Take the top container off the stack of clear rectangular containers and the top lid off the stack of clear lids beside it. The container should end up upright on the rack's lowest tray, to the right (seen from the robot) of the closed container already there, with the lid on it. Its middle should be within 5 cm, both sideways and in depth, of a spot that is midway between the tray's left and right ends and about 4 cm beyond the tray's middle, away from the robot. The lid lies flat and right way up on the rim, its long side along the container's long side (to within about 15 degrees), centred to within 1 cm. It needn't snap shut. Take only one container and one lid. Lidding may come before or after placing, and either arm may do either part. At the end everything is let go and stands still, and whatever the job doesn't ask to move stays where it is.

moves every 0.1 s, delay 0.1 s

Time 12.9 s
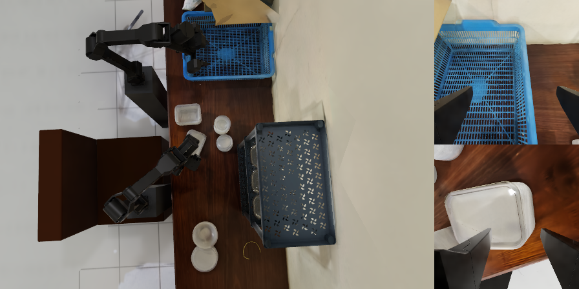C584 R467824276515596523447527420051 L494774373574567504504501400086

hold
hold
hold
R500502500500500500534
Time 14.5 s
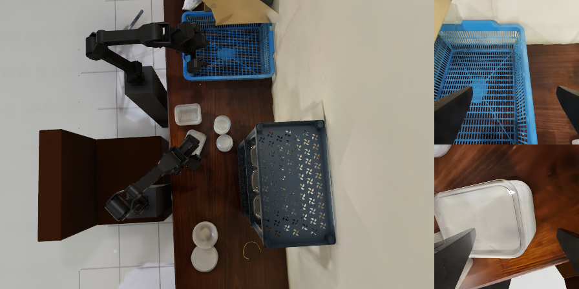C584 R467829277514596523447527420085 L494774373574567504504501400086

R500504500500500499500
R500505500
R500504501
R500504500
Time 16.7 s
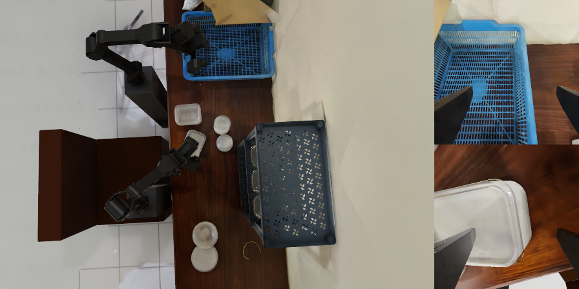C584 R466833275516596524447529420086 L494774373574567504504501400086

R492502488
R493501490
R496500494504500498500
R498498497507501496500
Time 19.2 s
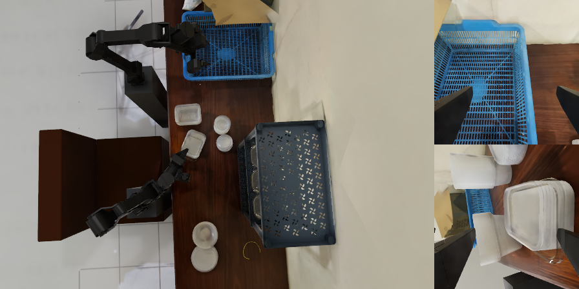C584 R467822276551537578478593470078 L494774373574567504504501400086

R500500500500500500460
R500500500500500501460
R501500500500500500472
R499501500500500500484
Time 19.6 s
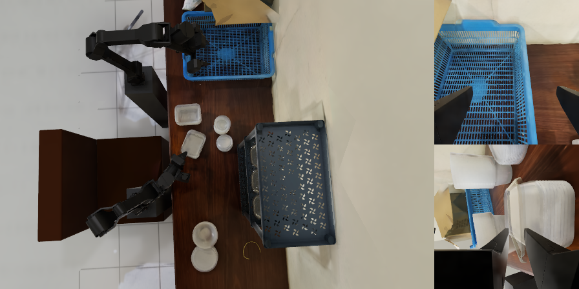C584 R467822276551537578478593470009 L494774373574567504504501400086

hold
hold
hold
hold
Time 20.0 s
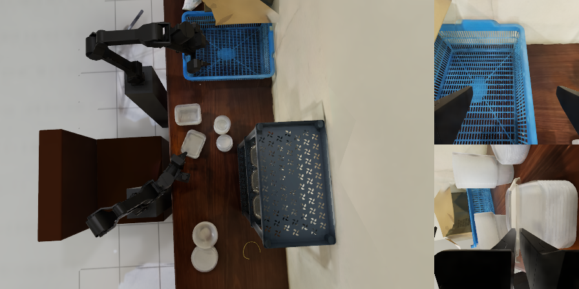C584 R467821276551537578479593470002 L494774373574567504504501400086

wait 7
R501494500
R500489500
R501478500501501499498
R501472500501501498498
R508465498501503497498
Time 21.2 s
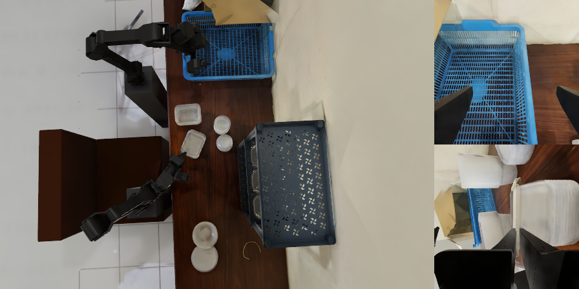C584 R467817276551537577479593470001 L494774373574567504504501400086

R513461495501506497498
R527464486502512497498
R539470479502518497498
R549478473502521496498
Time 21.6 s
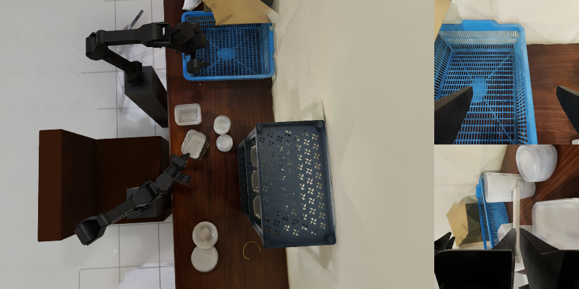C584 R474804272561534571478594473001 L494774373574567504504501400086

R551484473502521496498
R553489471502521497498
R552491472503521496498
R553496470503521496498
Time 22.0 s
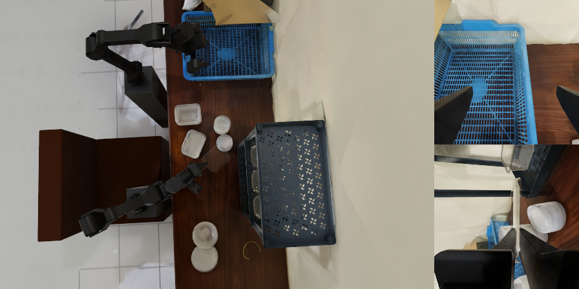C584 R495799261581530551476595482001 L494774373574567504504501400086

R552499471502519495498
R550502472502518495498
R549504473503518495498
R544504476503516495498
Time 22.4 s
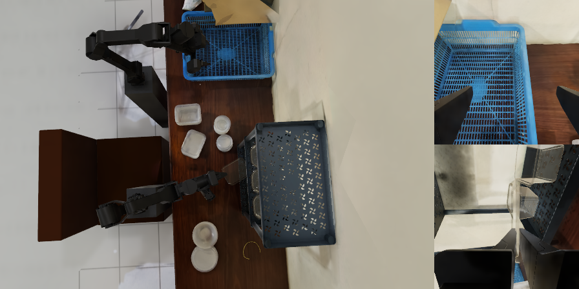C584 R515801250593525528477597490001 L494774373574567504504501400086

R539504478503513496498
R532503482502510497498
R526504486501509497498
R514501492501505498498
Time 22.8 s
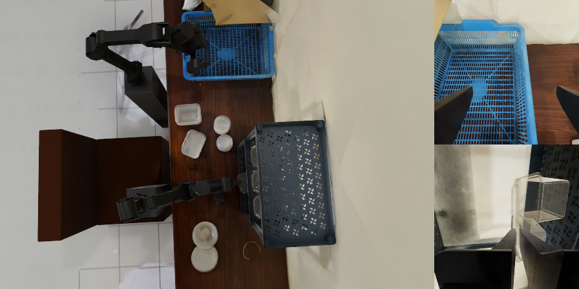C584 R530804242597520512480598497001 L494774373574567504504501400086

R505498497
R501497500
R501498500
R501497500
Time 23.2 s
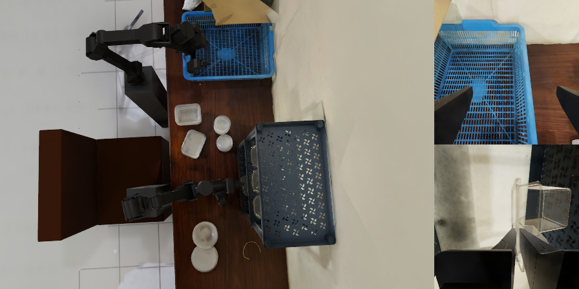C584 R532804241598520509481598498001 L494774373574567504504501400086

R501498500
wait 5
R508505501500503496498
R515511503500505493498
R517515503501506493498
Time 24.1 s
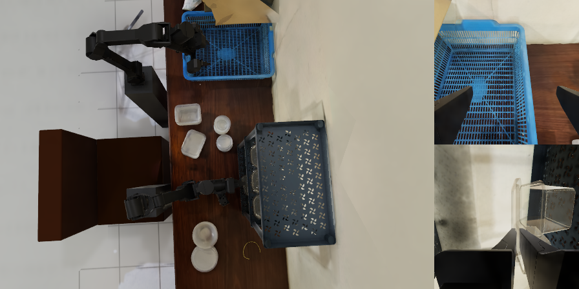C584 R534805241598516507484599499001 L494774373574567504504501400086

R516516502501506494498
R510515502501504496498
R506513501
R503507501
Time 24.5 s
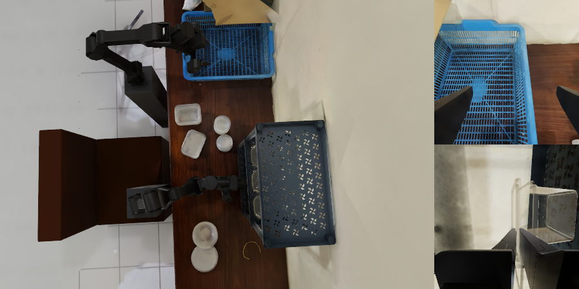C584 R539811242600509501491600500001 L494774373574567504504501400086

R501502500
hold
hold
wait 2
R500501500500500500528
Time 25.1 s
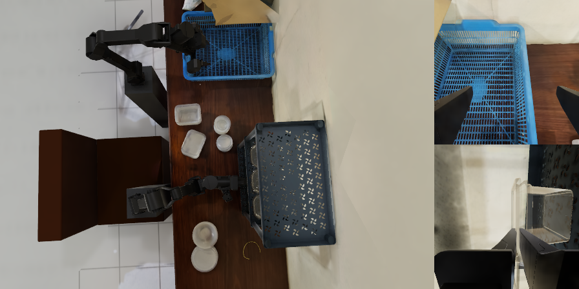C584 R540812242600509500491600500001 L494774373574567504504501400086

R500502500499500500528
R500502501499499500523
hold
hold
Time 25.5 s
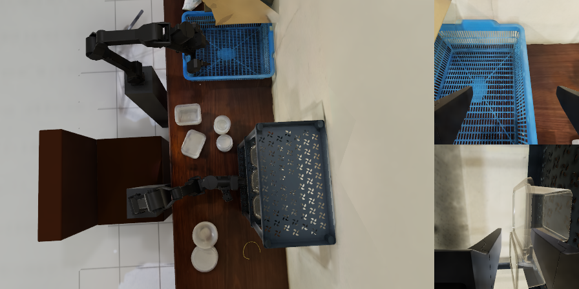C584 R540813242600508501492600500030 L494774373574567504504501400086

hold
R493501501
R486501501
R479501500499500502500
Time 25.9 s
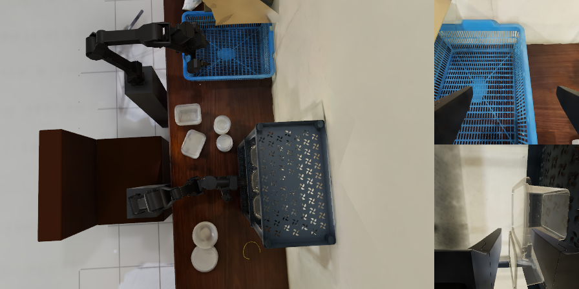C584 R538813242600509502491600500030 L494774373574567504504501400086

R477499499499500503500
R485500499
R495501500
hold
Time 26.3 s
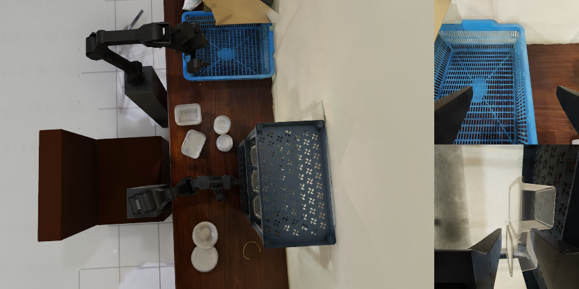C584 R531813243599511502489599498030 L494774373574567504504501400086

hold
R502501496500499502470
R503502492499496505470
R504502491500495506485
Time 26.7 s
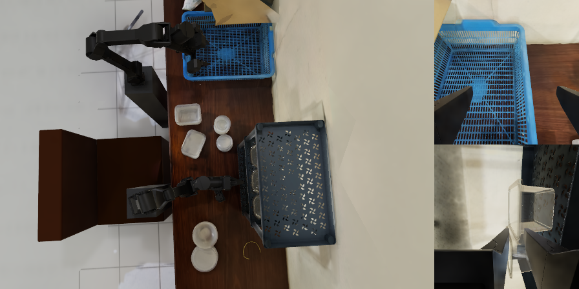C584 R532813241599513502487599498007 L494774373574567504504501400086

R504504491500494506500
R504502494500496504500
R503501494500497503500
R504501499
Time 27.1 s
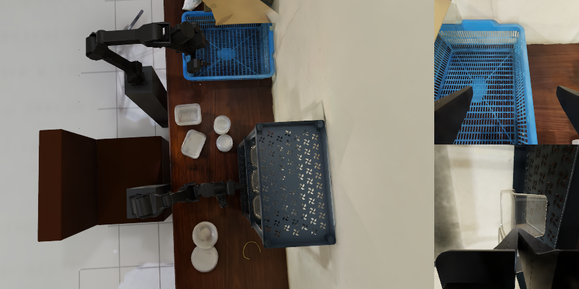C584 R533815238597521509479598498000 L494774373574567504504501400086

R505500500
R508499502
R509501502
R510500502
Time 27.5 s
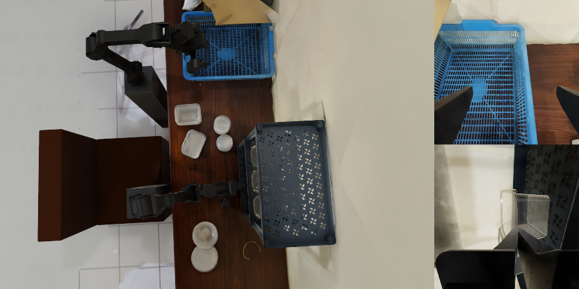C584 R535815238597521510479598498000 L494774373574567504504501400086

R510500502
R510500502
R510499502
R508499502
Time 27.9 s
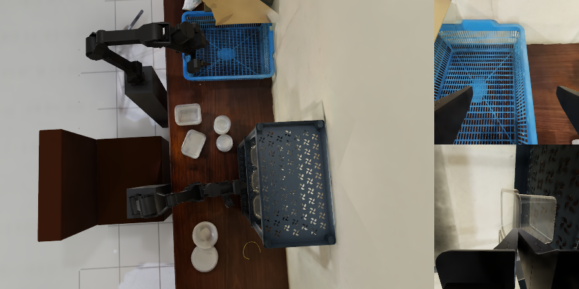C584 R539815239597521510479598498000 L494774373574567504504501400086

R505500501
R503500500
hold
R492500498
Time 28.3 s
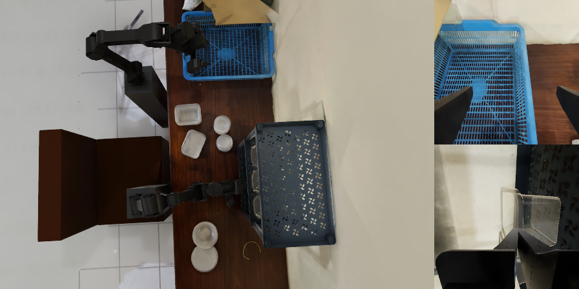C584 R541815239597522510479598498000 L494774373574567504504501400086

R484500497
R487500498
R496499499
hold
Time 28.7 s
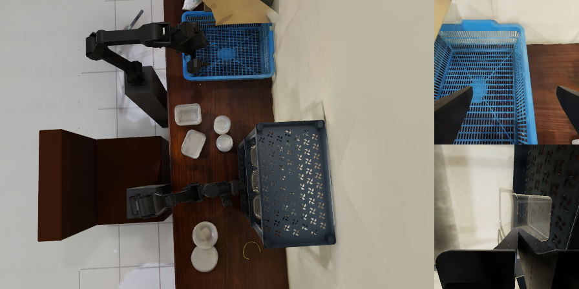C584 R537815238597522510478598498000 L494774373574567504504501400086

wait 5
R490494500500500500540
R479488499500500501540
R473480498500500505540
R472475499499500508540
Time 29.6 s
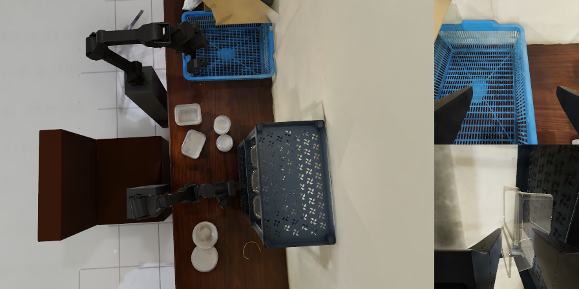C584 R532811238597523510478597497038 L494774373574567504504501400086

R476470501499500512538
R479468501499500515526
R483470502499500514500
R486476501499500512500
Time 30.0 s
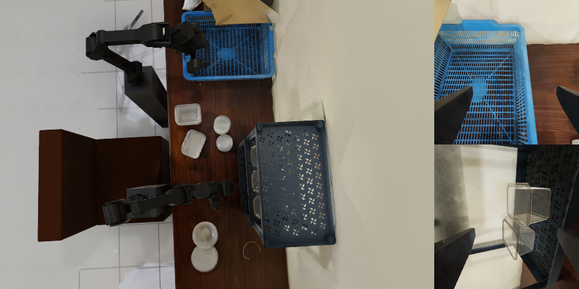C584 R523799238592539510462592495086 L494774373574567504504501400086

R493487501499500507500
R498495500
hold
hold
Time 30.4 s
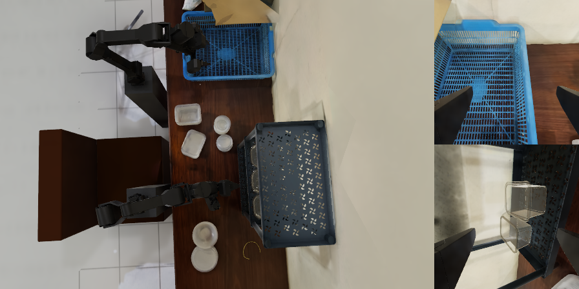C584 R520794239588546509454589494086 L494774373574567504504501400086

hold
hold
hold
hold
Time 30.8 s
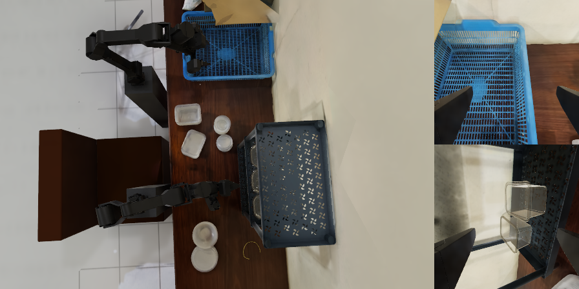C584 R520794239588546509454589494086 L494774373574567504504501400086

hold
hold
hold
hold
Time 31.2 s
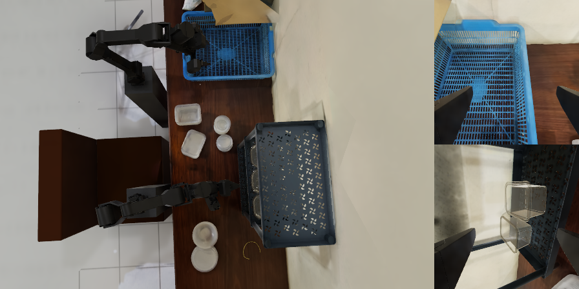C584 R520794239588546509454589494086 L494774373574567504504501400086

hold
hold
hold
hold
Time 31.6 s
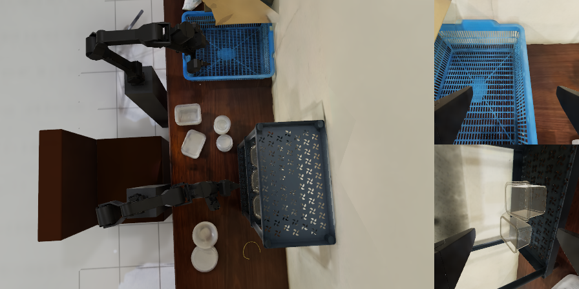C584 R520794239588546509454589494086 L494774373574567504504501400086

done
